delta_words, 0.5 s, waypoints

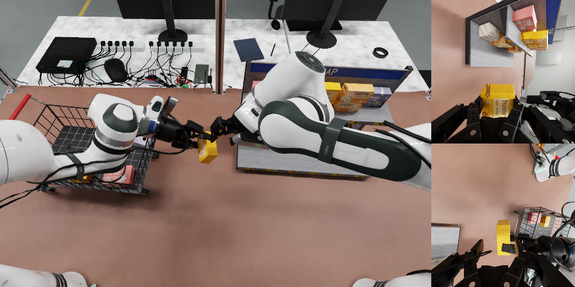R 22 631 413, -49 87 2, -86 -48 -15, 68. L -33 693 447, 86 50 -1, 50 -86 0, 58. Camera 1011, 0 84 54, 100 0 0

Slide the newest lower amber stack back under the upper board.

R left 9 up 2 near 5 tipnear 1 tipleft 1 open 1 L right 0 close 40
